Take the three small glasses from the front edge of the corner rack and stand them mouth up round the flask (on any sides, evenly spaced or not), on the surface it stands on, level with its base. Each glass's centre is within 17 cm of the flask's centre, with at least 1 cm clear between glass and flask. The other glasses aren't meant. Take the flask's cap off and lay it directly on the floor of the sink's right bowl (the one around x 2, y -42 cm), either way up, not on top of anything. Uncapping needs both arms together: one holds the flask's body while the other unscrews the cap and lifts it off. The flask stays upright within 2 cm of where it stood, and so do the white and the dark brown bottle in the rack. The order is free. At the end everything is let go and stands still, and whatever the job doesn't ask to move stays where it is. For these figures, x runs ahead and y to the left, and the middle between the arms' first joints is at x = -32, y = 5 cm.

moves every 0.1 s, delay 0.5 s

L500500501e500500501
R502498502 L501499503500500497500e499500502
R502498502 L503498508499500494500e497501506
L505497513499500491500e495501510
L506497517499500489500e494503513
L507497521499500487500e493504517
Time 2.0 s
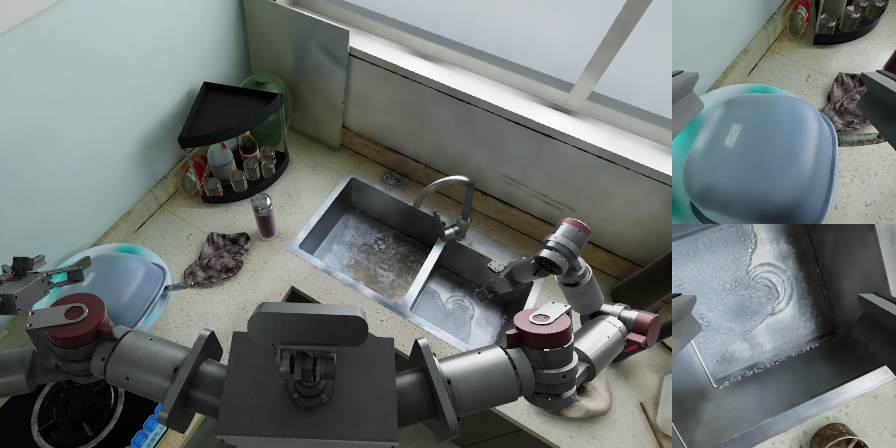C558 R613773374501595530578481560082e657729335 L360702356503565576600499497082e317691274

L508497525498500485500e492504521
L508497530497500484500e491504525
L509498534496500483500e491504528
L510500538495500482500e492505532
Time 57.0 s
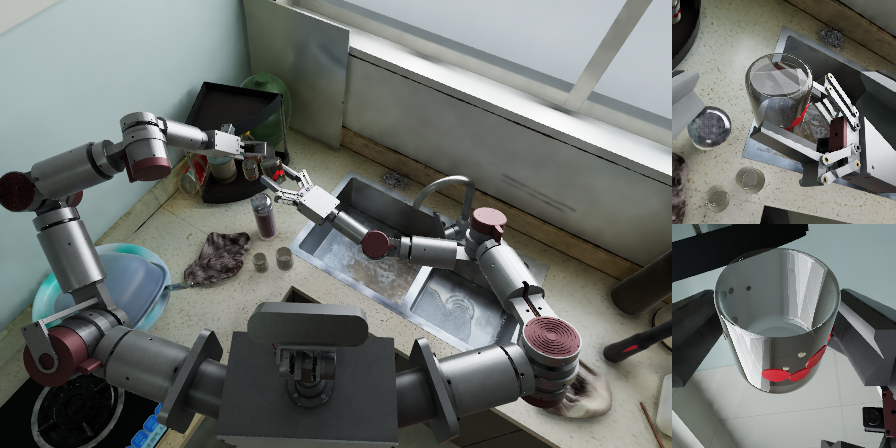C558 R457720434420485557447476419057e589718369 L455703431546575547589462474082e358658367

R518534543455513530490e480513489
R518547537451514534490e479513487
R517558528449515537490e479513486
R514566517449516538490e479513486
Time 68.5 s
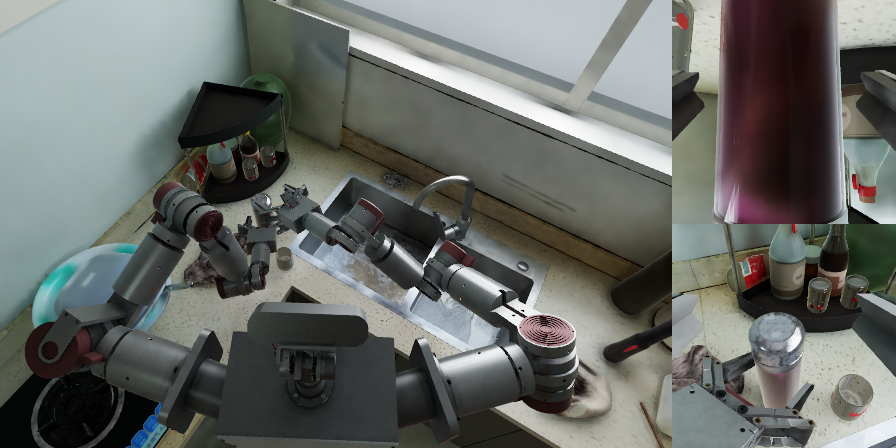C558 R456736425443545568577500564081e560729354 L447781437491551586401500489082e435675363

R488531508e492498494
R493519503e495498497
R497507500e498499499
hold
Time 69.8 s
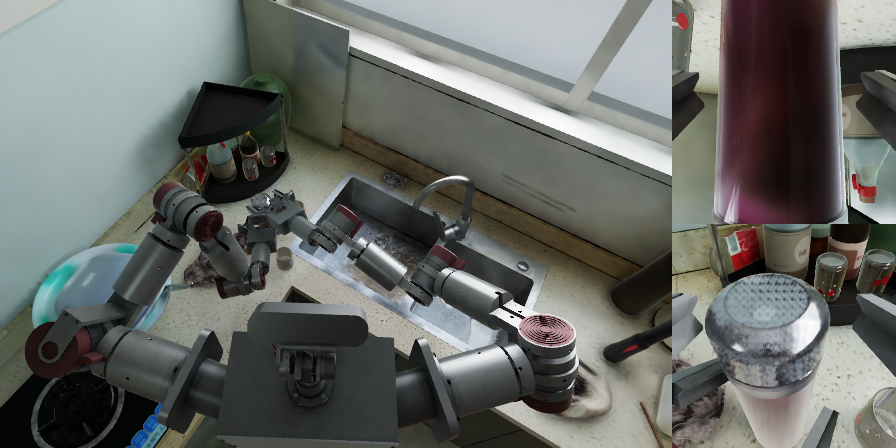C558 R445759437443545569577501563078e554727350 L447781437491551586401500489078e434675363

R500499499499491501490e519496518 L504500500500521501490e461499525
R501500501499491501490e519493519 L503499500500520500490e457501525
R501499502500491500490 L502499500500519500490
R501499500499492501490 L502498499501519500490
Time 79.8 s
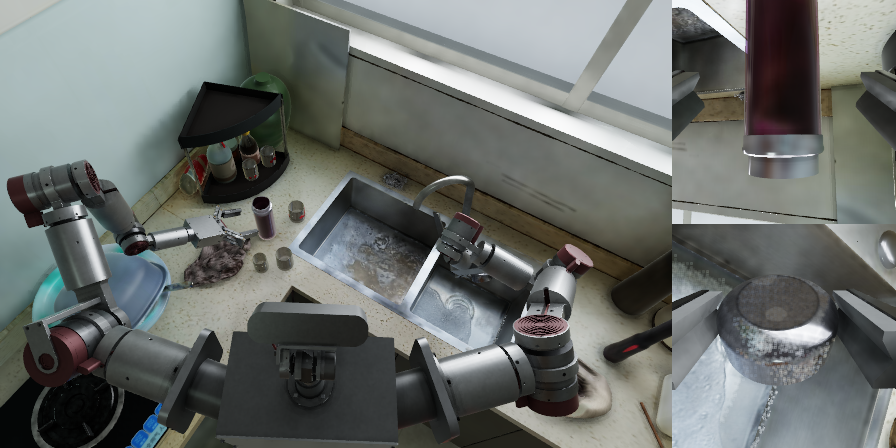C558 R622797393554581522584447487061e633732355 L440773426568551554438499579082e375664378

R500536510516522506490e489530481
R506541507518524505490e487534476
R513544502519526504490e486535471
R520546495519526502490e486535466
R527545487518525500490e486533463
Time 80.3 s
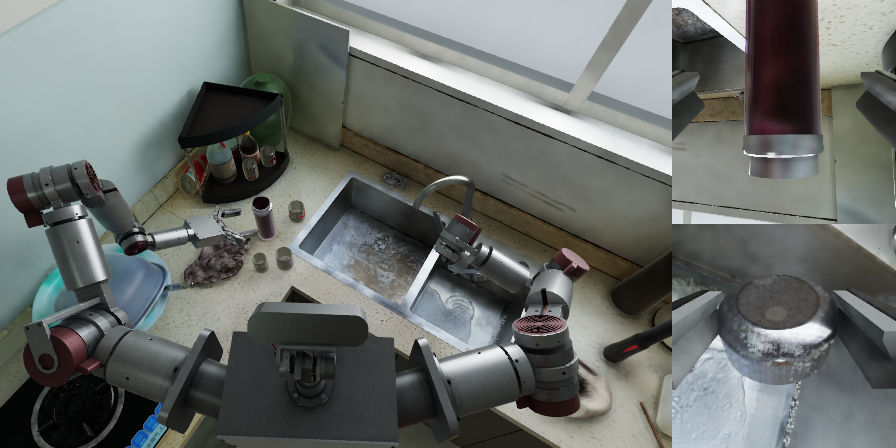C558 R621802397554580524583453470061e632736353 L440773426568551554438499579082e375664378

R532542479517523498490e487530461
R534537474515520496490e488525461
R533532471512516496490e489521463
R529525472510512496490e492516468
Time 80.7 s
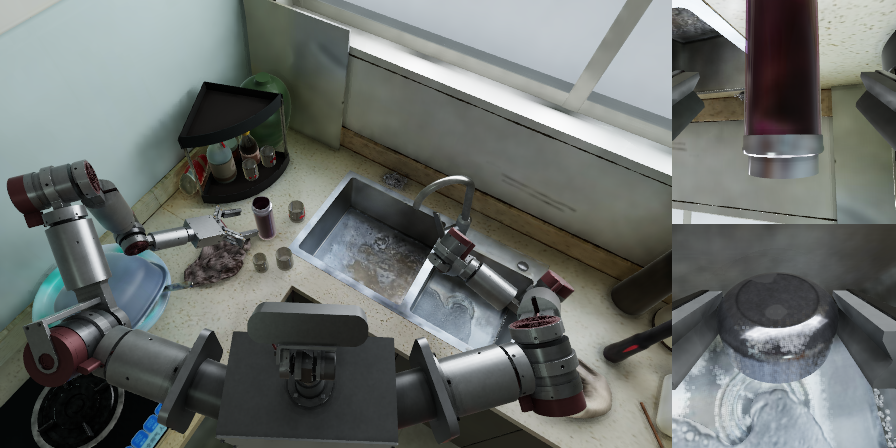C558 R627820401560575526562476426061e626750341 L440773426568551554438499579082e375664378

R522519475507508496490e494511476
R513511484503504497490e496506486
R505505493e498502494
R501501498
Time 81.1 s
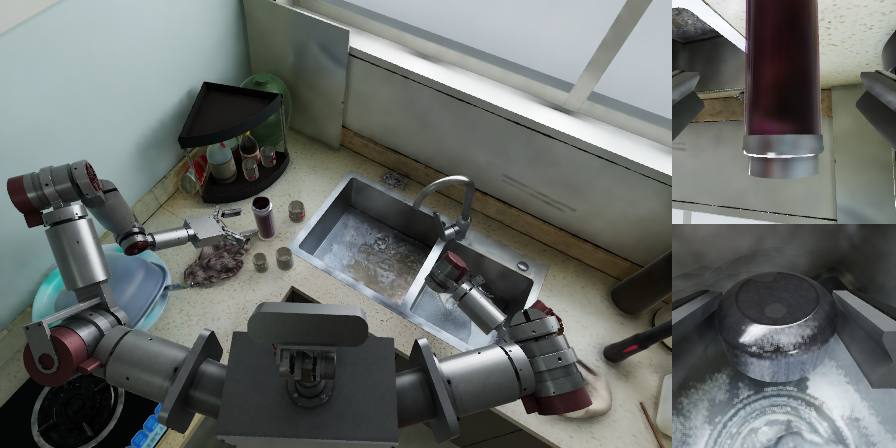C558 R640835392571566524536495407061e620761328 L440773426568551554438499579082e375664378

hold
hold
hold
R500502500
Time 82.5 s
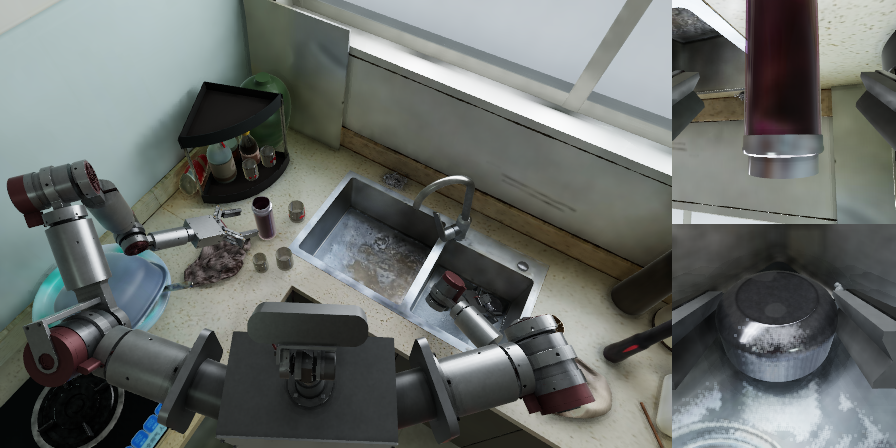C558 R647842385576561522528499404061e617765320 L440773426568551554438499579082e375664378

R500502500
R500502500
R500502500
R500503500
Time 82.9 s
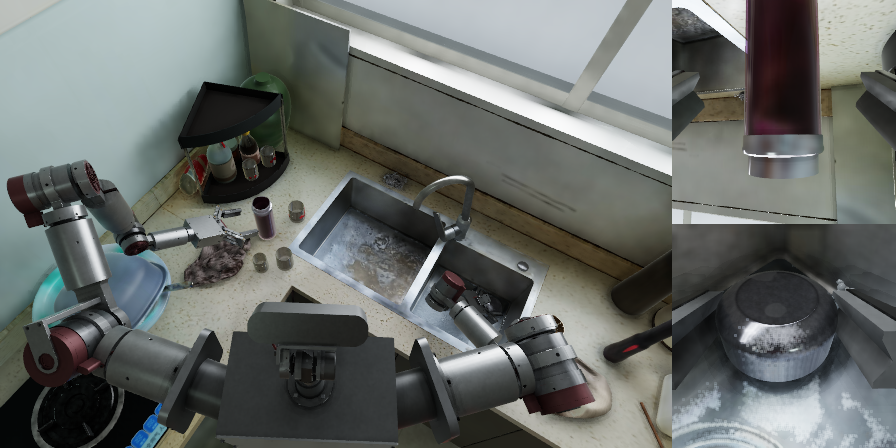C558 R647842385576562522528500404061e617765320 L440773426568551554438499579082e375664378

R499503501
R499502501
R500501500500500500519
R500501500500500500519
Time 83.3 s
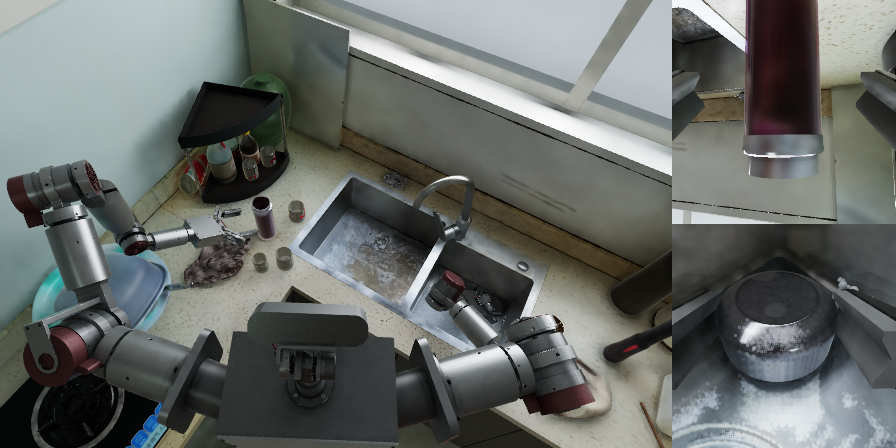C558 R647843385576562521527500404061e616765320 L440773426568551554438499579082e375664378

R500500500500500500515
hold
hold
hold
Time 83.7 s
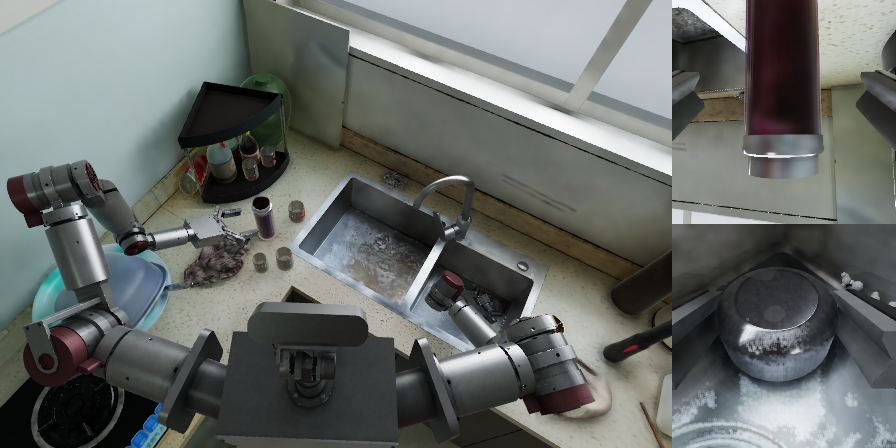C558 R646844385576562522527500404063e616765320 L440773426568551554438499579082e375664378

hold
hold
hold
hold
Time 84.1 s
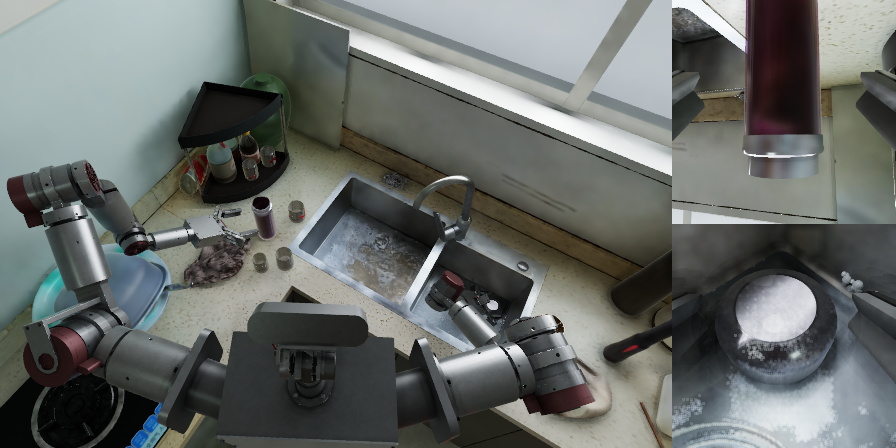C558 R646844385576562521527500404078e616765320 L440773426568551554438499579082e375664378

hold
R499496501e501500500
R497484503501500499500e503499501
R495470504e506498503
R493459503e508496505
R493454500e510496506
R492454497e509495507
R492460494e508495507
R494469493e507496505
R497481495500499500500e505498503
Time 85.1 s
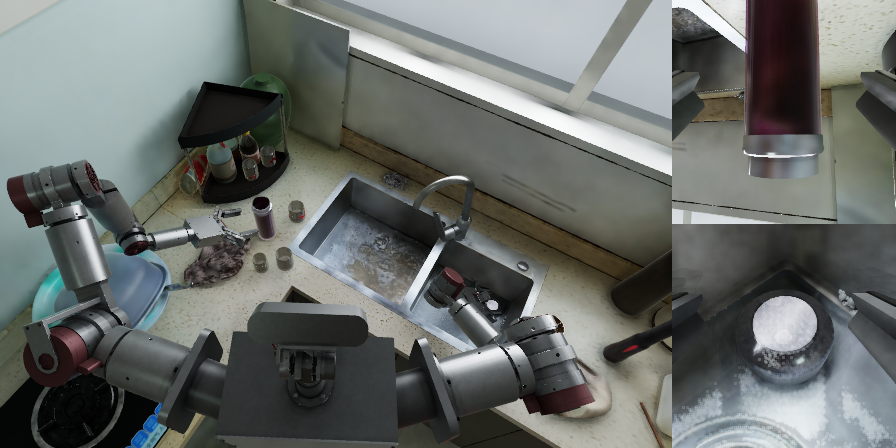C558 R644833386576561522527500404078e617764321 L440773426568551554438499579082e375664378

R499492498e502499501
hold
hold
hold
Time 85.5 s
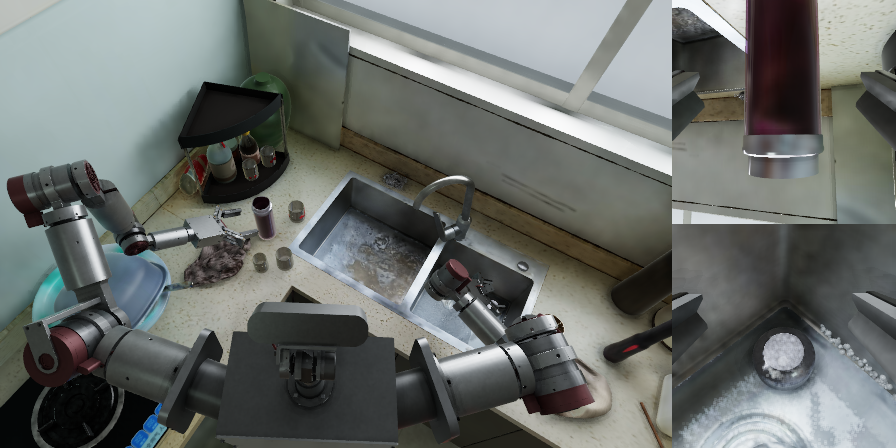C558 R641817384576561522527501404078e621763323 L440773426568551554438499579082e375664378

hold
hold
hold
hold
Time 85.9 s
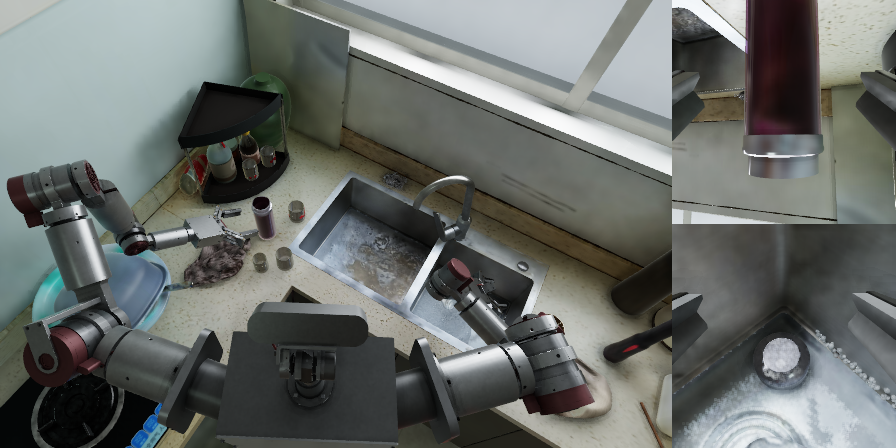C558 R640815384576561522528501404078e622762324 L440773426568551554438499579082e375664378

hold
hold
hold
hold
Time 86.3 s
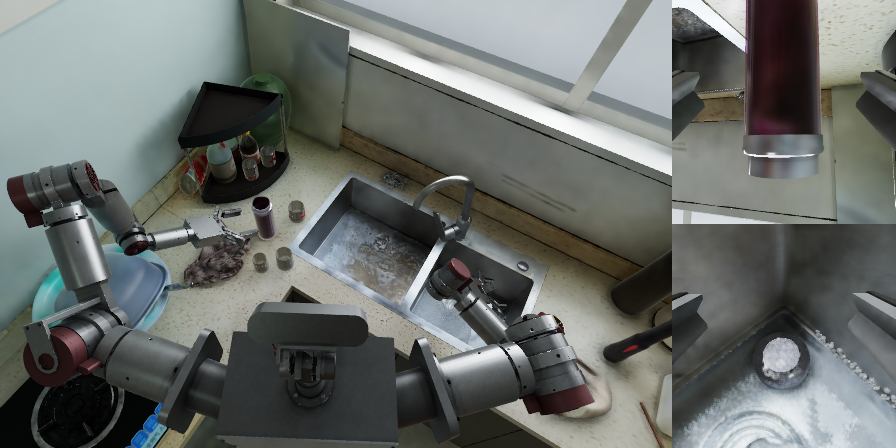C558 R640815384576561522528501404078e622762324 L440773426568551554438499579082e375664378

hold
hold
hold
hold
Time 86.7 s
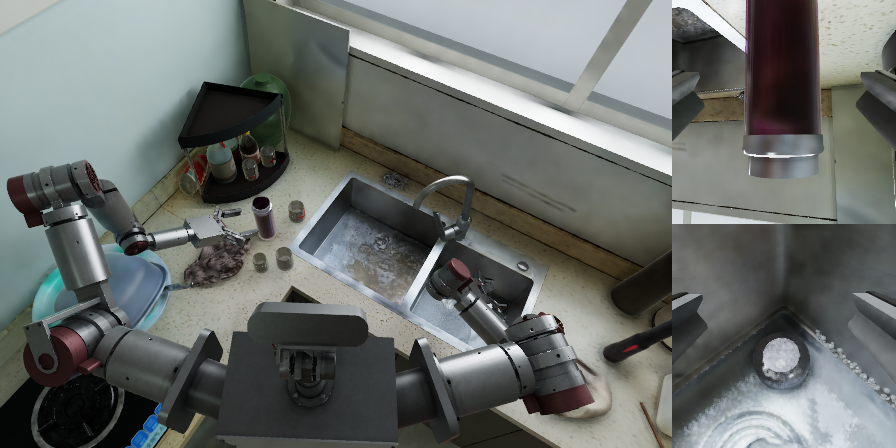C558 R640815384576561522528501404078e622762324 L440773426568551554438499579082e375664378

done
